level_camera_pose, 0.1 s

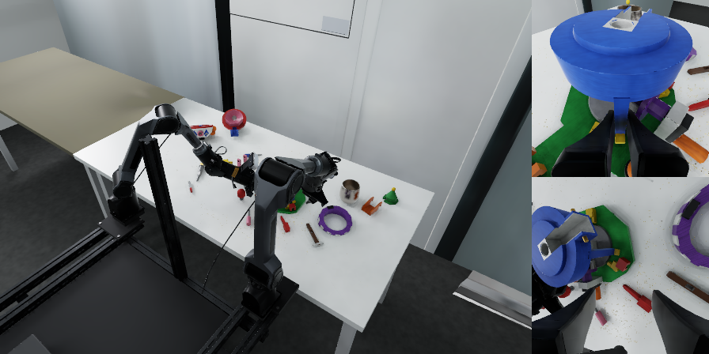R 132 813 905, -19 89 42, 62 44 -66, 59. L 7 892 1032, 87 50 3, 4 -1 -100, 12. Camera 948, 0 63 77, 100 -1 0
R533703476481589542562544434059 L502723508587550503504499400012

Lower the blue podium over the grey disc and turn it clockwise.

R533703476481589542561544434059 L502725509587550500500500400000
